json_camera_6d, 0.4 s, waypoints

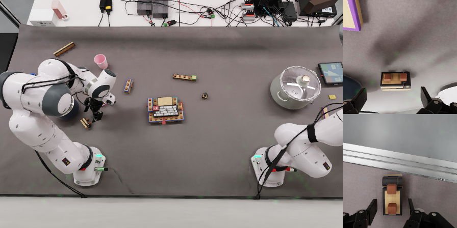R 1193 115 1201, 0 34 94, 18 92 -34, 54. L -508 18 1235, -53 68 51, 65 71 -27, 89. Camera 1214, -1 -34 -94
{"right": {"position": [1.193, 0.115, 1.201], "rotation": [0.984, -0.171, 0.059, 0.181, 0.924, -0.336], "gripper": 0.054}, "left": {"position": [-0.508, 0.018, 1.235], "rotation": [0.544, -0.189, 0.817, 0.653, 0.707, -0.271], "gripper": 0.089}}

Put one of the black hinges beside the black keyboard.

{"right": {"position": [1.193, 0.115, 1.201], "rotation": [0.984, -0.171, 0.059, 0.181, 0.924, -0.336], "gripper": 0.014}, "left": {"position": [-0.508, 0.018, 1.235], "rotation": [0.545, -0.190, 0.817, 0.653, 0.707, -0.271], "gripper": 0.088}}
